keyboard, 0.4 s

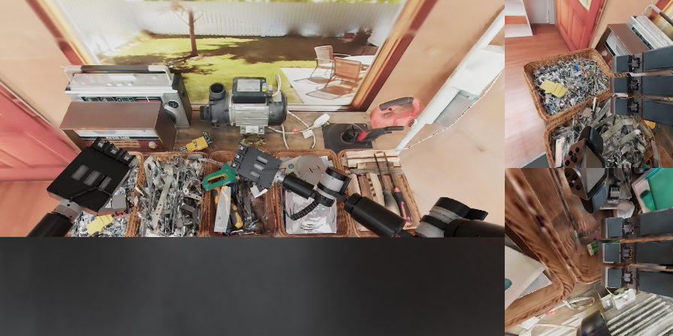R 8 827 403, 24 89 38, 41 26 -87, 17, tips -111 -69 128, -92 -90 120, -68 -108 122, -47 -128 116. L -349 609 238, -38 92 -5, -34 -9 94, 41, tips -112 65 131, -107 111 131, -84 131 131, -61 150 124. Base. Head 0 63. Camera 864, 1 89 45, 100 -1 0

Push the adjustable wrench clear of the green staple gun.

R> d6 f5 s7 x1 L> x1
